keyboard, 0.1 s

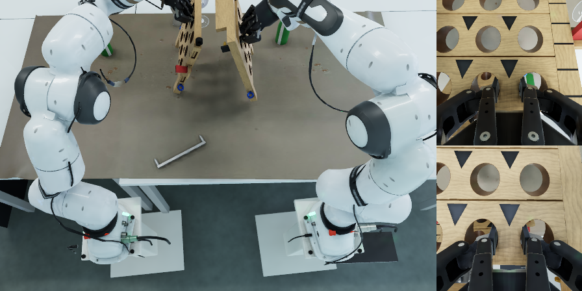R 53 873 763, -64 77 -3, 2 -2 -100, 33. L -100 897 874, 55 84 1, -1 0 100, 33. Camera 1160, -1 92 39, 100 2 0

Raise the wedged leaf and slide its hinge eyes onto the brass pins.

R> a8 f3 x33 L> x33
